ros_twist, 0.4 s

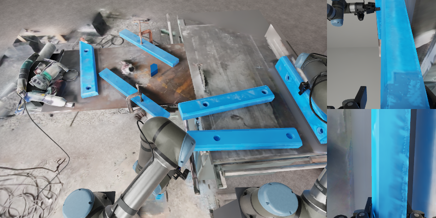R 596 -819 83, 0 4 -100, 5 -100 -4, 40. L 305 -106 33, 71 -71 1, 0 -1 -100, 74. Camera -103 47 995, 56 0 -83, -3 -100 -1

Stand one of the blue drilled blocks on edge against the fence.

right_twist: {linear: {x: 0.001, y: 0.004, z: -0.001}, angular: {x: 0.00, y: 0.00, z: -0.03}}
right_gripper: {position: 0.055}
left_twist: {linear: {x: -0.001, y: 0.000, z: 0.000}, angular: {x: 0.00, y: 0.00, z: 0.00}}
left_gripper: {position: 0.035}
